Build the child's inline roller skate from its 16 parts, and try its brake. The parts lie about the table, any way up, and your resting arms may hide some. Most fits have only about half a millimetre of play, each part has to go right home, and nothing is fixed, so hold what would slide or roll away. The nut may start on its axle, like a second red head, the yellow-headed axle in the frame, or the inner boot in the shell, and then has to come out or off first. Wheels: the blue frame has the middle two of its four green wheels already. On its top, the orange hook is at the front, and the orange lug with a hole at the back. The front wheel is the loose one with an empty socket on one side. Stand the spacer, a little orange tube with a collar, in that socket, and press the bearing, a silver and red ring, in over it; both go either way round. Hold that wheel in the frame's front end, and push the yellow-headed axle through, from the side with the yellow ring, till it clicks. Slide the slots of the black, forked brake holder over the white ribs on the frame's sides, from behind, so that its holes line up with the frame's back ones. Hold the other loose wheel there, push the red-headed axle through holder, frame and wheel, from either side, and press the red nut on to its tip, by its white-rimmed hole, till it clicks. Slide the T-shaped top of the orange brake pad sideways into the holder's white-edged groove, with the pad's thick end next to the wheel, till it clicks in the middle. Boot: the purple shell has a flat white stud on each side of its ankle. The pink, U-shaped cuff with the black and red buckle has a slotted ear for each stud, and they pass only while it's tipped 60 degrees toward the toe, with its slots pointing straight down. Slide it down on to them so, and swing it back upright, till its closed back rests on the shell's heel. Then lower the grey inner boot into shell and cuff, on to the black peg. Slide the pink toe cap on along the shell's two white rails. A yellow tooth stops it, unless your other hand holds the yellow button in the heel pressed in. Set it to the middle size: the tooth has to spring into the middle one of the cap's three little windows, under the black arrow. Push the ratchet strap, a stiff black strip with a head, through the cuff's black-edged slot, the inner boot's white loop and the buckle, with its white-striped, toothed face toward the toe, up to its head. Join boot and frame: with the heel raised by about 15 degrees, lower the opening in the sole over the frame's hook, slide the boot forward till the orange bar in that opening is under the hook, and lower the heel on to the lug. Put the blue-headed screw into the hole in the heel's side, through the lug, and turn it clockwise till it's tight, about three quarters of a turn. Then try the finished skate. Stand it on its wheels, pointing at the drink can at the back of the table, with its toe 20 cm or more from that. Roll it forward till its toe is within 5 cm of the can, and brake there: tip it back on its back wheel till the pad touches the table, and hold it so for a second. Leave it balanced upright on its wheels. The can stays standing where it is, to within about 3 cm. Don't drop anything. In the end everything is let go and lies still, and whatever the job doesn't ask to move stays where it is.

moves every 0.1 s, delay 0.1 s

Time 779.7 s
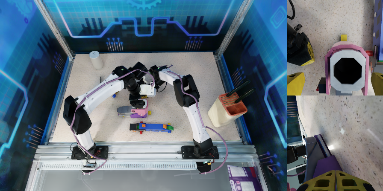C561 R491732374425550457544587522000 L498698354530595504496505400079

L494506496496499504500
L495506496497499503500
L497506497497500503500
L497506497497500503500
L497506498498500503500
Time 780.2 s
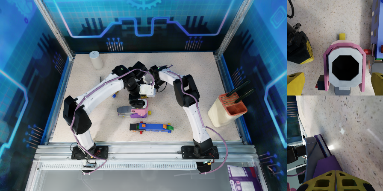C561 R491732374425550457545587522000 L497698353529596503496504400079

L498505499
L499505500
L500504501
L500503501
hold
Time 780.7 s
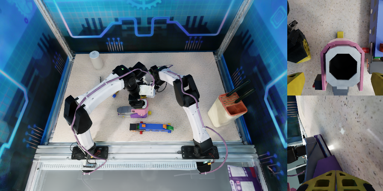C561 R491732374425550457544587522000 L496699353527596501496502400079

hold
hold
hold
L493498511501500498514
L486496521502500496514
L480496532503500494507
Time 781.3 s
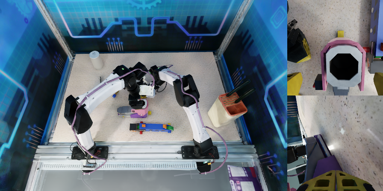C561 R491732374425550457545587522000 L495700354526596501496503400089

L477495538504501493500
L483495532504503492500
L486497532505504491500
L487499533505505490500
L485500538506505490500
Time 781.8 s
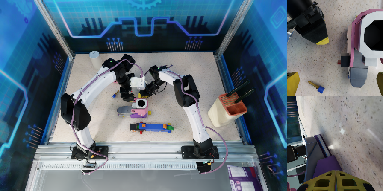C561 R491732374425550457545587522000 L484699366529596505499506400092

L485501542506505489500
L486501543507505489500
L487501543508505488500
L494499530507505490500
L494500530507505490500
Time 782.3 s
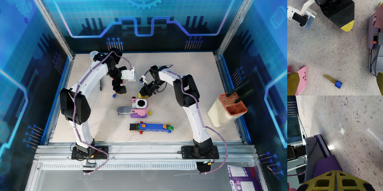C561 R491732374425550457545587522000 L473702381535593509499510400092

L493501533507505489500
L487504541508504489500
L490503533506503491500
L491504531507503491500
L492504532507504490500
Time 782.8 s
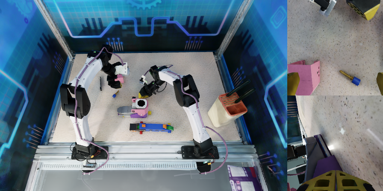C561 R491732374425550457545587522000 L466705391541591512499514401092

L488507538508504489500
L490506532507503490500
L489507531507503491500
L491506532507504490500
L489508538508504489500
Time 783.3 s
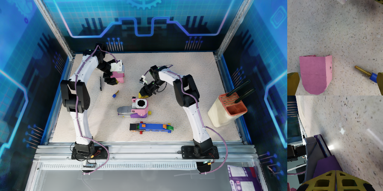C561 R491732374425550457545587522000 L459709402546587515499518402092

L484513539507503490500
L486515534506503490500
L491511529506503491500
L498505519506503492500
L501504515504503493500
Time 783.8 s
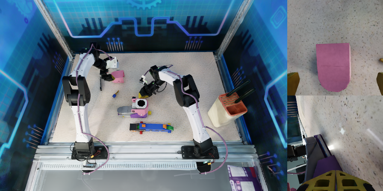C561 R491732374425550457545587522000 L451716413551584518500522402092

L502505513503503493500
L501509513502502493500
L499511510501501494500
L500509507500501494500
L502507507500501495500
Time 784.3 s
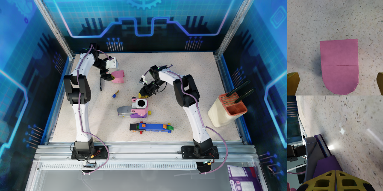C561 R491732374425550457545587522000 L450719416554582518499522403092

L503506506500501495500
L504507505499501495500
L504508504499501495500
L504506503499501495500
L503504501499501495500
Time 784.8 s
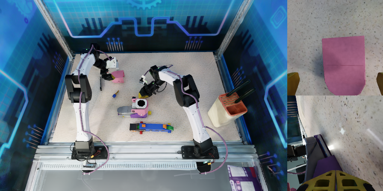C561 R491732374425550457545587522000 L450722419554582518499522402092

L504501500500501495500
L504500500500501495500
L504500500500501495500
L504500500500501495500
L503501500500501495500
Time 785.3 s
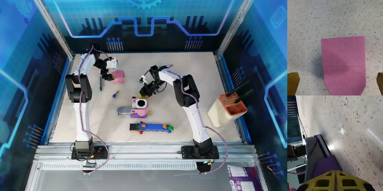C561 R491732374425550457545587522000 L451722419555582517498522402092

L501502500500500497500
L500503501
L499504500
L500504499
L500504499
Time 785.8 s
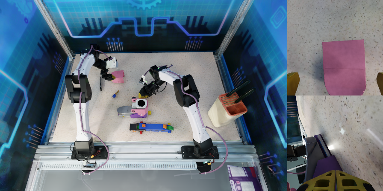C561 R491732374425550457545587522000 L451722419558580517499522402092

L499503499
hold
hold
hold
hold
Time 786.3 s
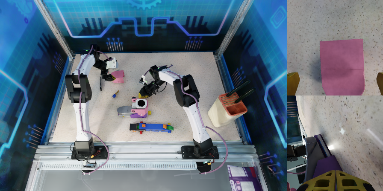C561 R491732374425550457545587522000 L451723418558580516499521402092

hold
L501508500497500500500
L502516500494500500500
L503523501492500500500
L503522501491500500500
L504516498491500500500
L505512496491500500500
L505505494493500500500
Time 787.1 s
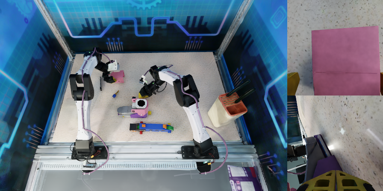C561 R491732374425550457545587522000 L451734420558581511499514401092

L505505494493500500500
L505504493494500500500
L505502495495500500500
L505503494494500500500
L505503494495500500500
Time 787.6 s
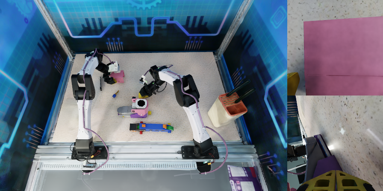C561 R491732374425550457545587522000 L451738420558581507499510400092

L505503494495500500500
L505503494495500500500
L505506494495500500500
L505506494495500500500
L505501495496500500500
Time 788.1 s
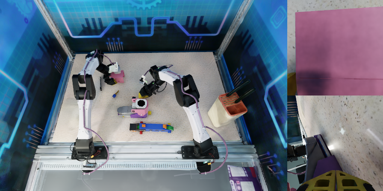C561 R491732374425550457545587522000 L451740420558581506499508400092

L505498496496500500500
L505498496496500500500
L505498495497500500500
L504498494497500500500
L503498495497500500500
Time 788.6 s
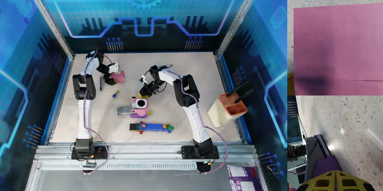C561 R491732374425550457545587522000 L451741420558581505499507400092

L503498495497500500500
L503498496
L503498499
L502498500
L501498501
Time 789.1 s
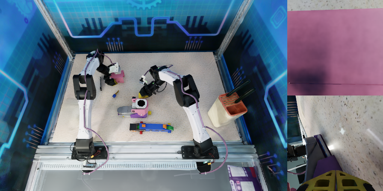C561 R491732374425550457545587522000 L452741418558581503499504400092

L500499502
L499499502
hold
hold
hold
